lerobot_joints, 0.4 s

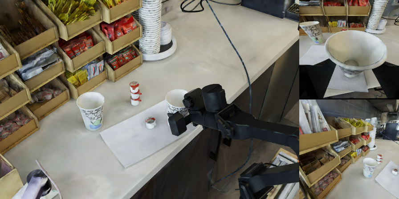R joints -7 53 26 3 0 0, 324 -39 81, 90 -11 -41, -12 -99 0, 74. Camera -169 641 868, 50 -55 -66, -74 -67 0
{"j1.pos": -7.2, "j2.pos": 53.4, "j3.pos": 26.4, "j4.pos": 2.6, "j5.pos": -0.4, "j6.pos": 0.1, "grip.pos": 86}

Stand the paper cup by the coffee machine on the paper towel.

{"j1.pos": -6.6, "j2.pos": 54.1, "j3.pos": 24.3, "j4.pos": 5.6, "j5.pos": 0.7, "j6.pos": 0.3, "grip.pos": 86}
